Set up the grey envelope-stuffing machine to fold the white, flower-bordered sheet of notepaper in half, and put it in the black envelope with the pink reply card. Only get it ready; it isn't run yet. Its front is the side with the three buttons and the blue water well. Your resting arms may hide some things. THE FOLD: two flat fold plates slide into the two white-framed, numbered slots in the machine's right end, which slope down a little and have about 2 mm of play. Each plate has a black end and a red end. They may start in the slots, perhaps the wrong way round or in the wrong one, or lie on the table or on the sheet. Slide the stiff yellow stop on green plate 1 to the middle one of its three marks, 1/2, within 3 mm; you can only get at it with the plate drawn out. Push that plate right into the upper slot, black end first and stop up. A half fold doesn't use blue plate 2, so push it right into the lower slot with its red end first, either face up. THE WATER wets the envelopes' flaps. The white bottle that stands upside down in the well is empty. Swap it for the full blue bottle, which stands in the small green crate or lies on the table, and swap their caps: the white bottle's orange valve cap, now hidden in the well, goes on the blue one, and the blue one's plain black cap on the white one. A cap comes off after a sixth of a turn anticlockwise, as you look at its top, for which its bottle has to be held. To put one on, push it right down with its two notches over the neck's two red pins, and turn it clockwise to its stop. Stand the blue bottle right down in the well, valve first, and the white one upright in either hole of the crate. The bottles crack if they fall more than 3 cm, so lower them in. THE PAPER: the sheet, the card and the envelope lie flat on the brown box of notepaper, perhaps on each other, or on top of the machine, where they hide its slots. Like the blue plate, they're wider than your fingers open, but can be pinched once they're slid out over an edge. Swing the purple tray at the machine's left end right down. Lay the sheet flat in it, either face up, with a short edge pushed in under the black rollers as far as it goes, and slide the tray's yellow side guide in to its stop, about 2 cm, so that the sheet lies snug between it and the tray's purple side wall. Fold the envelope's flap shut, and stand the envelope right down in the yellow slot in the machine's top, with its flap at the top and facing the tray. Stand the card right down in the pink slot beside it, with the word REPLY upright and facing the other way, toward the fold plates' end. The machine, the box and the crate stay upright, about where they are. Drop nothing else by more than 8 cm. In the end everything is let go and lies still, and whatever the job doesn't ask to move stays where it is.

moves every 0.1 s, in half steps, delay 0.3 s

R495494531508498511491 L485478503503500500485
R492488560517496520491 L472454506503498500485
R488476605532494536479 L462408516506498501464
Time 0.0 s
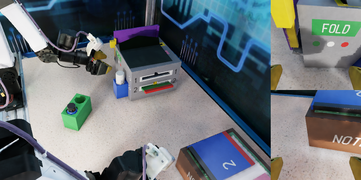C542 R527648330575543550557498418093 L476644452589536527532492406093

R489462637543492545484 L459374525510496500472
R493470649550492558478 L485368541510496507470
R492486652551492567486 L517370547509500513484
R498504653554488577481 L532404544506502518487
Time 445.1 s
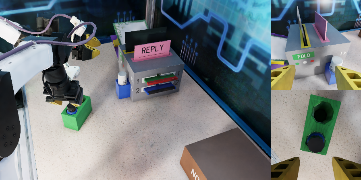C542 R450635380502597523600500492043 L470616437598517507507500400054

hold
R500504500
R502504499
R502504499
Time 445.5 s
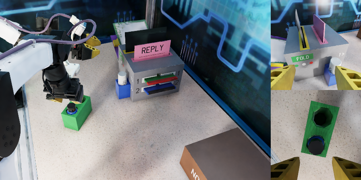C542 R450634381503597525600500492043 L470616437598517506507500400054

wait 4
R501520504499490498500
R500540510499478498500
R501558514499468498500
R498572511497464500500
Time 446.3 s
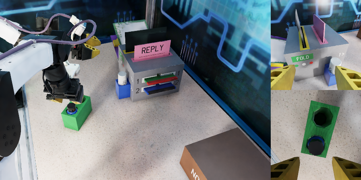C542 R450634381502597525600499492043 L470616437598517506507500400054

R498556504497472502500
R497534500498482504500
R495514496501488504500
R492510493498494504500
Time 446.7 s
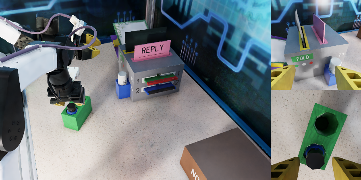C542 R450642384501597524600497506043 L470616437598517506507500400054

R493512490498496504500
R493512488496496505500
R495512489
R497506492
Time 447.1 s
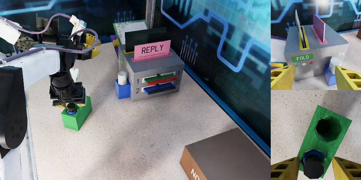C542 R450643385500597525600497510043 L470616437598517506507500400054

R499500496
R499500496
hold
hold
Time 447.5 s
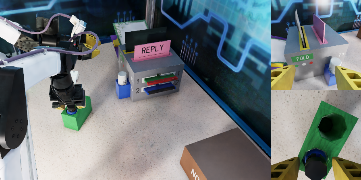C542 R450644384498597524599499511043 L470616437598517506507500400054

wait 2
R500498497500502500460
R502498499500502500460
R502498499500502500475
R500498497499500498475
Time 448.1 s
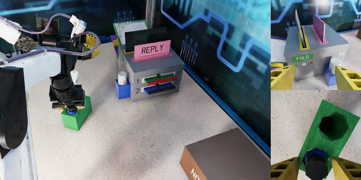C542 R450644384497597524599500511026 L470616437598517506507500400054

R500498497499500498475
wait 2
R500478497
R500458497
R500436500
R501420502
R501412502
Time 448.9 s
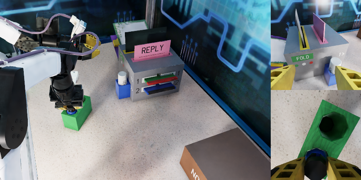C542 R450644383497597523599500511026 L470616437598517506507500400054

R500412500
R500412497
R500412497
R501416494
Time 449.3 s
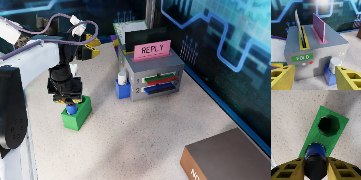C542 R450634384497597523599500511026 L470616437598517506507500400054

R499422496
R499448496
R498476494
R501498494
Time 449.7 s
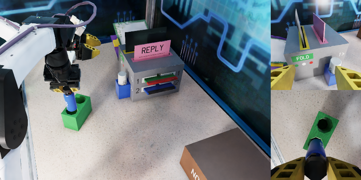C542 R450621384498597525599500511026 L470616437598517506507500400054

hold
R527494503507502502490 L497492475509502496500
R554488503518504507490 L495486449520502493500
R589480499528506512490 L497482405533504488500
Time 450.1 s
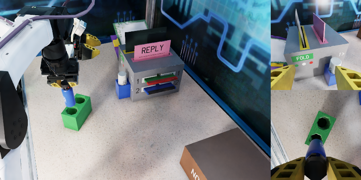C542 R450618382497597524599500511026 L470616437598517506507500400054

R608466495539506513490 L499480384545502484500
R607438494554500510490 L507480381547498480500
R600424494562496504490 L515482392546492479500
R592420490566492499490 L522492397542486479500
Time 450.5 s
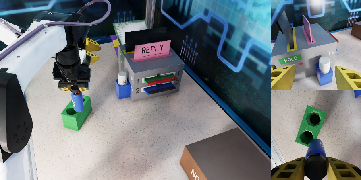C542 R463622379494597525600505503026 L471616420599516499498511401054

R589424489565490494490 L524484398538484477500
R579430489560488491490 L528466396529484472500
R568432495557488486490 L534450394521484467500
R536440508545486487490 L529450412513486471500
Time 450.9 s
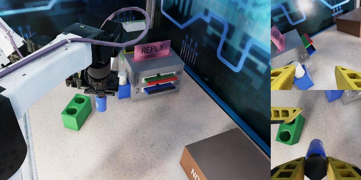C542 R482616372494589546600508498026 L473623397599515496491534407054

R510446517536486488490 L524460431509486476500
R493452525527486490490 L513462471505486479500
R491456521523488491490 L507466492501488484500
R491458519521490492490 L502472506499490488500
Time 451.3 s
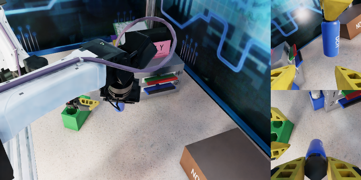C542 R492612369496581559600506498026 L478622378600507498495546411054

R493460518518492491490 L502474503497494490500
R493464515517492493490 L503478500497496492500
R495476511511496495490 L503480498498498494500
R498490507506496498490 L502486496
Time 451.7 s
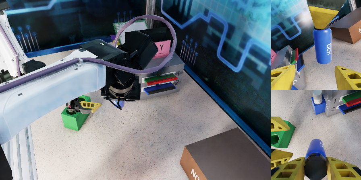C542 R491610370495578562600505502026 L478620377600503502500547412054

R498500504 L500492497
R498504501
R500506500
R500506500
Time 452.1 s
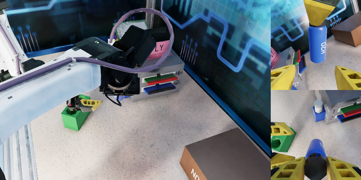C542 R491606371496574567600502504026 L479618377600500503502546411054

R500506500
R500506500
R500506500
R502506499
R502506499
R502506499
R502506499 L520500497499502496500
R502504499 L540500498500504493500
R502504499 L558498497500506490500
R502504499 L564492500500506490500
R502504499 L559486496500508490500
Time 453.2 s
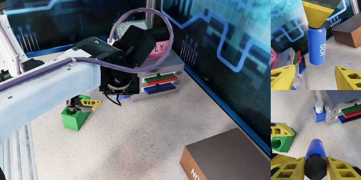C542 R491606371495574567600502505026 L481618376600499503503546411054

R500504500 L553484491500508493500
R500504500 L533490491501508494500
R502504499 L518496494500508497500
L506502495502508499500
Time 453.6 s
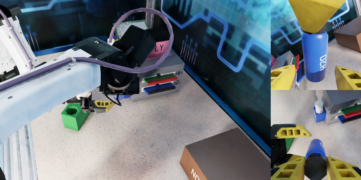C542 R491606371495574567600502505026 L490618377600496504505546411054

L504502499502506499500
L504502499
L504502499
L503504500
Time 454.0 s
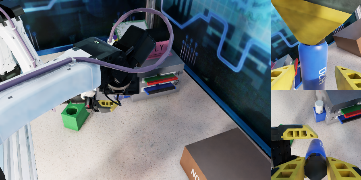C542 R491606371495574567600502505026 L492617376600494502504546411054

hold
hold
hold
hold
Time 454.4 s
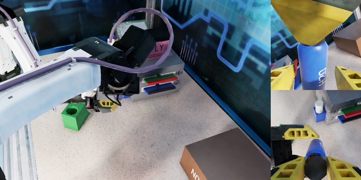C542 R491607371495574567600502505026 L493617376600494500503546411054

L500504503
L500504503501500502460
L500504503501500502460
L498504501501500502465
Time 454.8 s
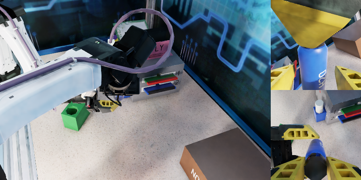C542 R491607372495575566600502505026 L493617375600493500503546411054

L498504501500500503467
L498504501500500503467
L498504501500500503467
L498504501
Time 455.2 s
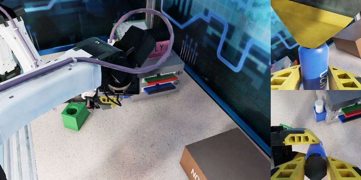C542 R491607371495575566600502505026 L493617376600493500503546411034

L498504501
L498504501
L498504501
L498504501
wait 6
R498496501502482489490
R498496501500464480490
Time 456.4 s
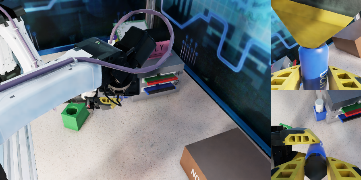C542 R491607371495575566600503505026 L493617375600494499502546411034

R498496501500446470490
R495490504501434467490 L500494503
R496486501503428463490 L500490500
R494488499503426460490 L500492500
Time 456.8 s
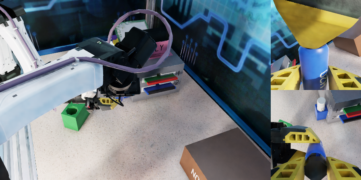C542 R491609371492577564599496517026 L493619376600496499501546411034

R495486496504430462490 L500494497
R495484494504434465490 L500496497
R496480491502442469490 L500496497
R497478490502448472490
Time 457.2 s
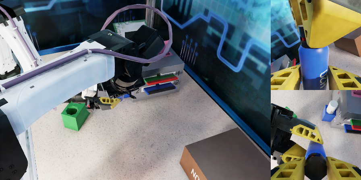C542 R490608372484579559586481548026 L493618376600495499501545411034

R499478488503460478490
R499480488504470482490
R500480490502476486490
R501480492503480488490
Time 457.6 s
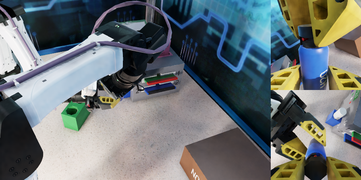C542 R490607371479581554567472569026 L493617376600494499502546411034

R501480492502482489490
R501480492502484489490
R502482493502484489490
R501490494500484493490
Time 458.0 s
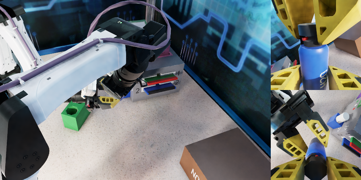C542 R490607371478582552556467576026 L493617376600494499502546411034

R499498496498484494490
R498504494496484495490 L500494497
R497504490493494500490 L500492497
R496498488494502505490 L502492499
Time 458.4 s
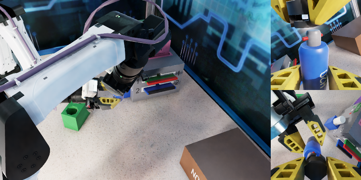C542 R490603371479582553548461579026 L493618376600496500501548412034

R497490482494510509490 L502492499
R497484480494514512490 L502492499
R496468471494512509490 L500492497
R492452466496508508490 L502492499
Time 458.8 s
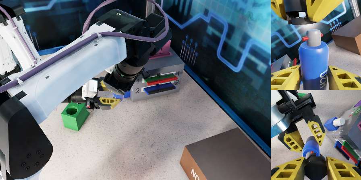C542 R490603370479582553545460580026 L493618376600496500501548412034

R490462470495504506490 L502492499
R488482477494502509490 L500492500
R487504482491502512490 L500492500
R489508488493502510490 L502494499
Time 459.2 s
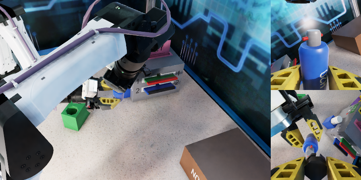C542 R492596368481582555548459578026 L493618376600496500501548412034

R491508492494502509490
R492506493494500509490
R495506494495502506490
R498504497496500505490
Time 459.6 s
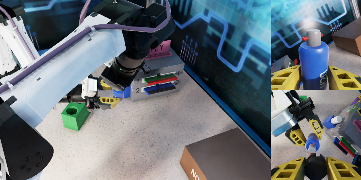C542 R491596366480582553548461578026 L493618376600495500502547412034

hold
hold
hold
R498496501
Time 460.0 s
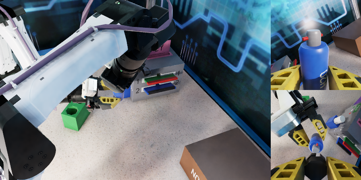C542 R490597365478583551550465579026 L493617376600495500502546411034

hold
hold
hold
hold
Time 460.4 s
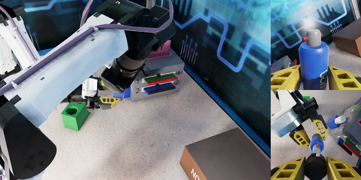C542 R490597365478583551550465579026 L493617376600495500502546411034

hold
R516522495494522505490
R532546489485542511490
R555582477474574519490
R575596470467598516490
R585600460467614512490
R590594457470624507490
